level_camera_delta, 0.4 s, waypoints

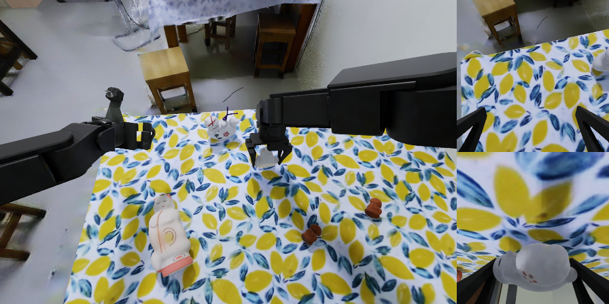R 121 566 294, 2 89 -46, 99 4 11, 80. L -258 461 337, 10 74 66, 99 0 -15, 99. Base. Camera 622, 0 86 50, 100 0 0

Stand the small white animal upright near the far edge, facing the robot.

R501499501501501499459 L499501500499500502501 B500500500
